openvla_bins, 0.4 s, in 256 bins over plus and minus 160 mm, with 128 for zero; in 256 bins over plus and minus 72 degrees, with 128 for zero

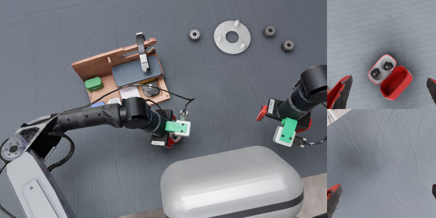R 320 43 835, -6 41 91, -95 -31 8, 98. L 24 75 933, 43 29 86, -15 96 -24, 79. Camera 1024, 0 -25 -97

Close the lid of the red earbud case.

128 128 128 128 128 128 255 125 133 132 155 122 171 206
